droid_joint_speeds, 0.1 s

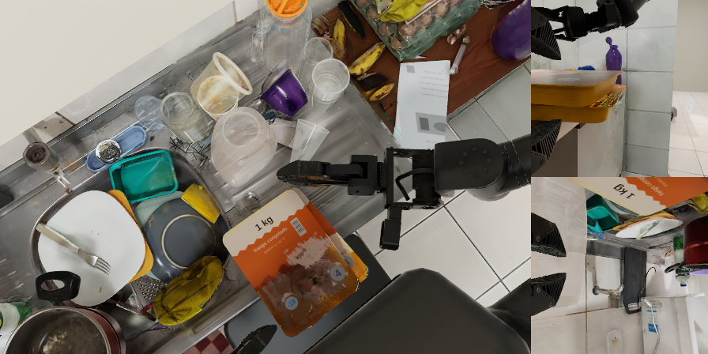R joints 145 -101 -88 -133 43 15 -27, 327 -84 185, 61 78 -14, 13 7 99, 21. L joints 112 107 30 -120 -67 11 42, 112 86 78, 15 -97 -20, -5 20 -98, 70. Camera 217 30 970, 15 -11 -98, -57 -82 0

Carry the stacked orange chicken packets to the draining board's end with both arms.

[0.88, -0.06, -0.43, 0.78, 0.82, -0.18, -0.45, 0.79, 0.00, 0.00, 0.00, 0.00, 0.00, 0.00, 0.00, 0.26]
